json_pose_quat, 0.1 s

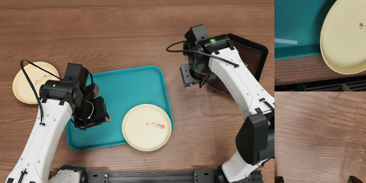R 334 -153 130, 4 0 -100, 15 -99 0, 50. L 192 151 158, -7 -41 -91, 25 -89 38, 28. Camera 27 41 900, 33 0 -94, -2 -100 -1
{"right": {"position": [0.334, -0.153, 0.130], "rotation": [0.000, -0.997, -0.077, -0.021], "gripper": 0.050}, "left": {"position": [0.192, 0.151, 0.158], "rotation": [0.204, 0.970, 0.114, -0.060], "gripper": 0.028}}

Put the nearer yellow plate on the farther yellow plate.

{"right": {"rotation": [0.001, -0.997, -0.077, -0.021]}, "left": {"position": [0.184, 0.145, 0.140], "rotation": [0.197, 0.969, 0.122, -0.089]}}
